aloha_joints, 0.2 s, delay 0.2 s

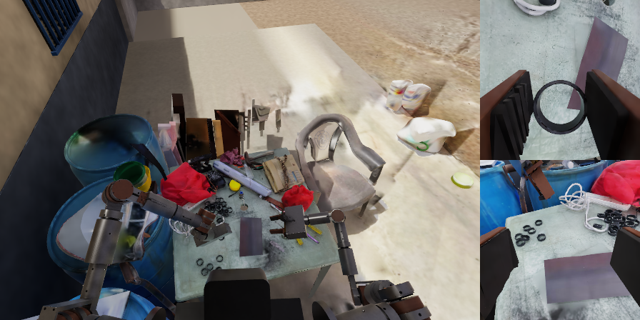R joints -81 75 103 -97 84 91 -63, 447 -163 215, 8 94 -34, 99 -12 -10, 63. L joints -21 85 41 -101 111 -44 40, 431 83 165, 42 -20 -88, 25 -91 32, 32. Camera -114 -10 1256, 68 -1 -73, -3 -100 -2
[-0.367, 1.477, 0.717, -1.763, 1.934, -0.766, 0.700, 0.44, -1.407, 1.306, 1.794, -1.694, 1.473, 1.581, -1.106, 0.87]

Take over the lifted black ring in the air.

[-0.399, 1.371, 0.568, -1.868, 2.212, -0.712, 0.498, 0.29, -1.262, 1.484, 1.686, -1.296, 1.629, 1.621, -1.508, 0.86]
